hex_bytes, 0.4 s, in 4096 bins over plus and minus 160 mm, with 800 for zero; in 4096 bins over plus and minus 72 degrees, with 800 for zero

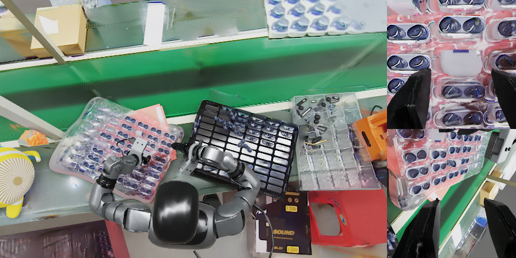R -62 922 217, -73 61 31, -60 -79 13, 40. L -219 1047 216, 16 89 43, 92 3 -40, 59. Camera 1139, 0 95 30, 100 0 0

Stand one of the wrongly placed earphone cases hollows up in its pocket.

8037FC7FF7FB8097F28057FF8098047F88027FE473
